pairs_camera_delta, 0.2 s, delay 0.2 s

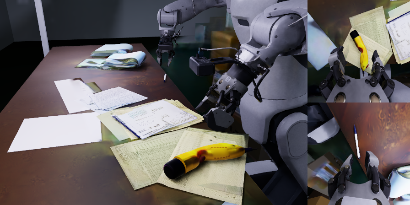R 56 -198 1341, -7 99 15, -98 -10 17, 35. L 125 35 615, -58 78 24, -15 -40 91, 79. Camera 433, 0 -91 -40

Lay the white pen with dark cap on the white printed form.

R: position x=+4 y=+56 z=+14 rotation rx=+5.3 ry=-4.5 rz=-4.3 grip=-8 | L: position x=+0 y=+0 z=+0 rotation rx=+0.0 ry=-0.1 rz=+0.0 grip=+1
